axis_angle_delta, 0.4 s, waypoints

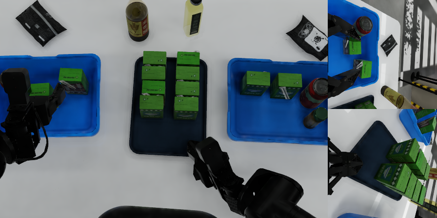R 373 -79 20, 60 40 -69, 56 -83 1, 0. L 487 306 154, 71 3 -70, 5 -100 1, 70. Camera 134 -10 1176, 28 1 -96, 3 -100 0

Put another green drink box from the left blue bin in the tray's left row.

right position: -0.7 -0.4 -0.8; rotation: -0.59 0.80 0.09 1.2
left position: 0.7 3.4 -1.0; rotation: 0.40 0.29 0.87 1.4; gripper: 7.1
